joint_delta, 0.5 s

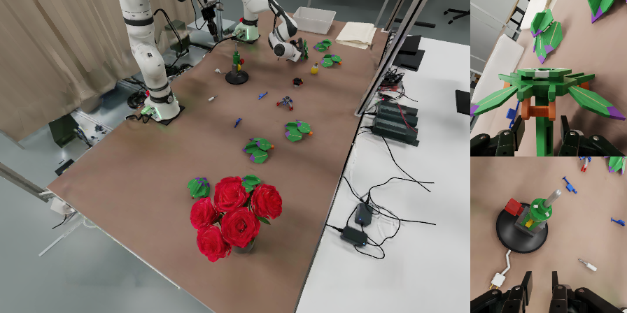R joints 59 7 38 -119 -30 103 84, 54 -43 238, 45 -25 -86, 34 -84 42, 28. L joints -90 57 50 -116 11 114 -73, 444 407 49, 8 90 -42, 47 -41 -78, 46. Camera 859 -1159 866, -32 51 -80, 86 50 -3

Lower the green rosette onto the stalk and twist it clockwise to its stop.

R500500500500500500500501 L501498500471502538498499
